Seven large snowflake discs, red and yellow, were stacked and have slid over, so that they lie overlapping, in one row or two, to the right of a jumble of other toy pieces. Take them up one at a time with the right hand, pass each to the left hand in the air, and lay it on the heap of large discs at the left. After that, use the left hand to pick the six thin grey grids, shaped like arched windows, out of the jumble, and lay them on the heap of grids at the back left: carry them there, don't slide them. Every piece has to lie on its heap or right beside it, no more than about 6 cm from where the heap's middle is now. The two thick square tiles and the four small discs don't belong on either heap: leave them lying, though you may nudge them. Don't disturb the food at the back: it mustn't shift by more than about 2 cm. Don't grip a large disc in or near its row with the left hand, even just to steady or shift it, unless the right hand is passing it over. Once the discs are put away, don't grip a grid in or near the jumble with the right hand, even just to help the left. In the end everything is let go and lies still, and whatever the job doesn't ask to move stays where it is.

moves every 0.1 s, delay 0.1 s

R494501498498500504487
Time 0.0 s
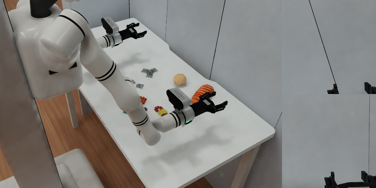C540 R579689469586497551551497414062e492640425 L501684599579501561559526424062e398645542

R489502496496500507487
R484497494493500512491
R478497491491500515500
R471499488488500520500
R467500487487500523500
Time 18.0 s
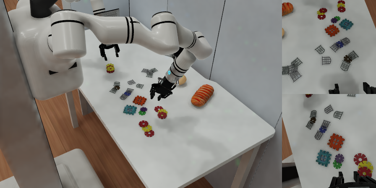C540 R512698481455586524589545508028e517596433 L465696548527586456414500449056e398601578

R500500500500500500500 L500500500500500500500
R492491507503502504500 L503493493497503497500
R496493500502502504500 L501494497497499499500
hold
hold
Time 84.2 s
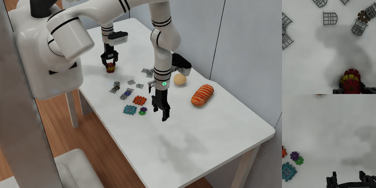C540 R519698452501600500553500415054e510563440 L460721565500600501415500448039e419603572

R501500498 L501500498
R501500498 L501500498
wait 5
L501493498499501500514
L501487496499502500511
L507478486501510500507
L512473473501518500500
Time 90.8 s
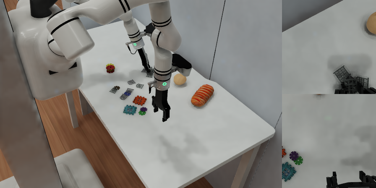C540 R519698452501600500553500415054e510563440 L510722559532595500501500400030e435619553

L502499499
L502499499
L501499499
hold
hold
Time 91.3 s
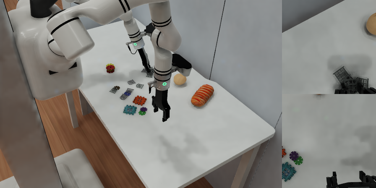C540 R519698452501600500553500415054e510563440 L510722558533595500500500400030e435619553

hold
hold
L499493500500501501515
L498486498500502501515
L492477485501507505511
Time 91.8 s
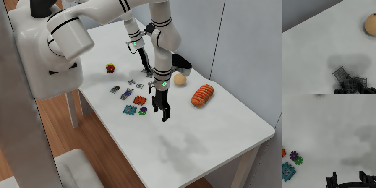C540 R519698452501600500553500415054e510563440 L510719558532595500500500400041e435617554

L484473472502512508500
L476479455503517511500
L468487446503520514500
L471500451502517513500
L478510462502513510500
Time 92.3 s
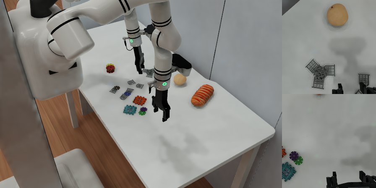C540 R519698452501600500553500415054e510563440 L498712537513599497474501404042e438611555

L487515480502508506500
L495514490501504503500
L499508499
L500502498
L500500499
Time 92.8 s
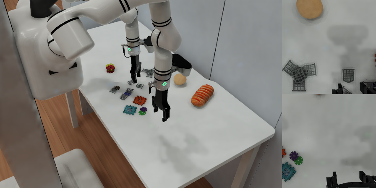C540 R519698452501600500553500415054e510563440 L495717532506600498467500406042e442613548

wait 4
L502504498
L505509497499500499500
L507513494
L508514494
L507513494
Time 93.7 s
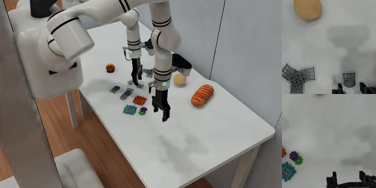C540 R519698452501600500553500415054e510563440 L497722531507600498466500406042e443615545

L505511497
L502507499
L501505499
L501502498
L501501498
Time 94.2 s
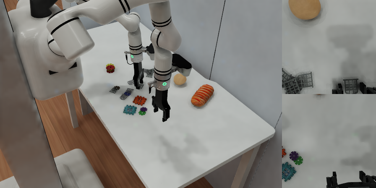C540 R519698452501600500553500415054e510563440 L498725530507600498466500406042e445618540

hold
hold
hold
hold
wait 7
L500500498500500499479
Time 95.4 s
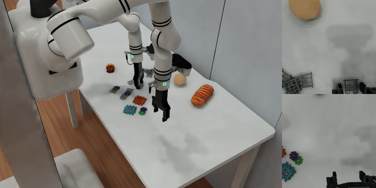C540 R519698452501600500553500415054e510563440 L498725530507600498466500406042e445618540

L500500498500500499479
L500500500500500500486
L500500502500499500492
L500500500500500500492
L500500499500500500492
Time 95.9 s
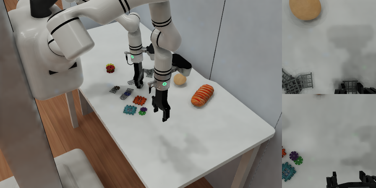C540 R519698452501600500553500415054e510563440 L498725530508600498466500406030e445618540

hold
hold
L500493501
L501486502500499499490
L507477515499494495490
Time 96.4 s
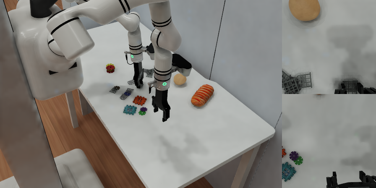C540 R519698452501600500553500415054e510563440 L499722530509600498468500405030e443616544

L510472526499490493490
L518478545499487490490
L525487552497485487490
L522501551498484489490
L518511543498486491490
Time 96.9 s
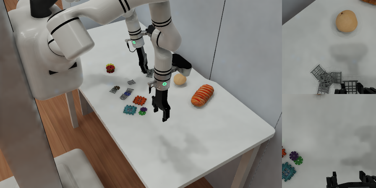C540 R519698452501600500553500415054e510563440 L508714551526597499491502400030e437614555

L511516524498491494490
L505517515499493496490
L503513504499497498490
L501509502
L501504500
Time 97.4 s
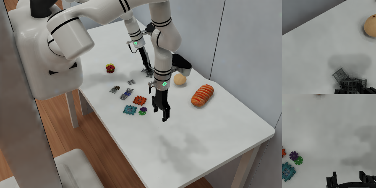C540 R519698452501600500553500415054e510563440 L510721558532595500500500400030e435618554

hold
L502499499
hold
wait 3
L499494499500500500514
L498488498500499500514
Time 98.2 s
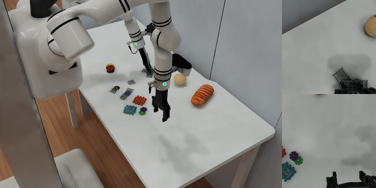C540 R519698452501600500553500415054e510563440 L511720557533594500501500400032e435617554

L488482494500494505511
L479479488499489509500
L470480476498486511500
L462484470498482512500
L457493467498482514500
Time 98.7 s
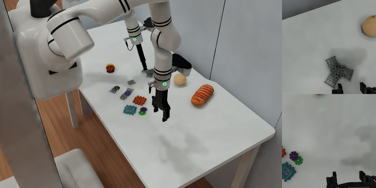C540 R519698452501600500553500415054e510563440 L500711548518598502527497404043e436612558

L458499468498482514500
L465509474498485511500
L474514479498488509500
L484514490499493506500
L492512497500498503500
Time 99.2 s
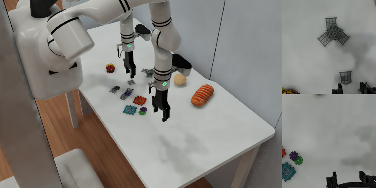C540 R519698452501600500553500415054e510563440 L485715535500600500550500414043e438612555

L497507501
L498503501
L499501501
L499501501
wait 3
L501505501
L503510502
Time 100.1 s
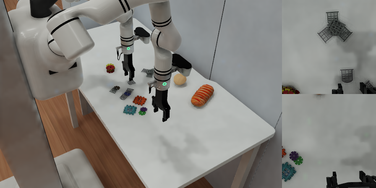C540 R519698452501600500553500415054e510563440 L485717535500600500550500414043e439614553

L505514503
L506516504
L505514502
L504511501
L503507500
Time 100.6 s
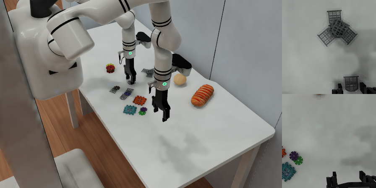C540 R519698452501600500553500415054e510563440 L486725537499600501550501414043e440617549

L503504499
L503501498
L502501498
L502501498
L502501498
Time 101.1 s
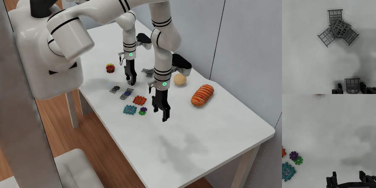C540 R519698452501600500553500415054e510563440 L487725537499600501551501414043e440618547

L502501498
L502501498
L502501498
L502501498
L502501498
L502501498
L502501498
L502501498
L502501498
L502501498499500499479
L502501498499500499479
L501500500500499499486
L501500499500499500492
L501493500500500499492
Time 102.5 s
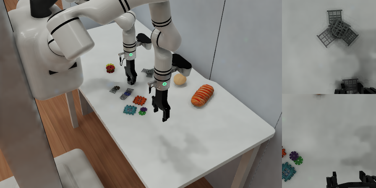C540 R519698452501600500553500415054e510563440 L487725537500600500551500414030e440617549

L502487501500500499492
L511477512503501495490
L520469519505500492490
L535475531507501489490
L545484540508501487490
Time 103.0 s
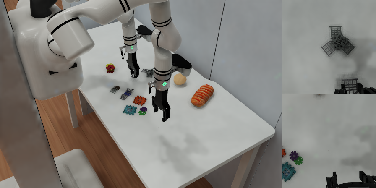C540 R519698452501600500553500415054e510563440 L495716544510599506551500414030e439614553

L543497539507500488490
L535506533505499490490
L522513518503499493490
L513514510502499495490
L505512504
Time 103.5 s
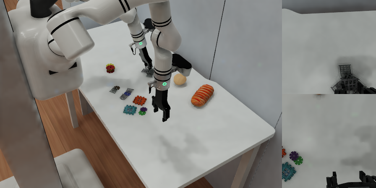C540 R519698452501600500553500415054e510563440 L510718558525596515551500414030e440615550

L501509503
L500504501
hold
hold
hold
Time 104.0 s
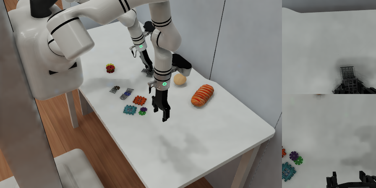C540 R519698452501600500553500415054e510563440 L510721559526595516551500414030e440617549

L499493497500500500514
L498487495500499501514
L488482484498495503511
L481479471496491504500
L472482456495489506500
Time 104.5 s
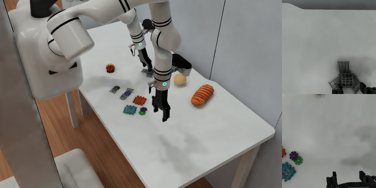C540 R519698452501600500553500415054e510563440 L507716553522596514558499418043e440614551

L466485448495487507500
L463490443494487507500
L464493443494486506500
L463500442494486507500
L464503442494486507500
